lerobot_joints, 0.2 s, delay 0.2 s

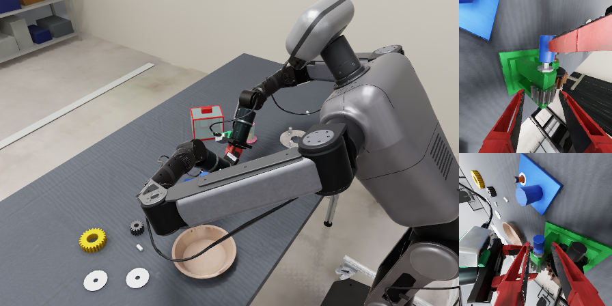R joints 19 150 -69 -12 -47 90, 370 9 100, -5 67 -74, -24 -73 -64, 34. L joints -18 141 -66 -7 52 -46, 314 59 101, -28 -61 -74, -23 -71 67, 51. Camera -140 808 906, 42 -66 -63, -84 -54 0
{"right_j1.pos": 18.6, "right_j2.pos": 150.3, "right_j3.pos": -69.1, "right_j4.pos": -11.9, "right_j5.pos": -46.5, "right_j6.pos": 89.6, "right_grip.pos": 38, "left_j1.pos": -18.3, "left_j2.pos": 141.2, "left_j3.pos": -66.1, "left_j4.pos": -6.9, "left_j5.pos": 52.1, "left_j6.pos": -46.3, "left_grip.pos": 57}

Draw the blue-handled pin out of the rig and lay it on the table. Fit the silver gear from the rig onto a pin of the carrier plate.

{"right_j1.pos": 18.1, "right_j2.pos": 151.6, "right_j3.pos": -70.0, "right_j4.pos": -12.6, "right_j5.pos": -46.4, "right_j6.pos": 90.1, "right_grip.pos": 38, "left_j1.pos": -17.6, "left_j2.pos": 142.2, "left_j3.pos": -66.6, "left_j4.pos": -5.8, "left_j5.pos": 51.8, "left_j6.pos": -47.1, "left_grip.pos": 57}
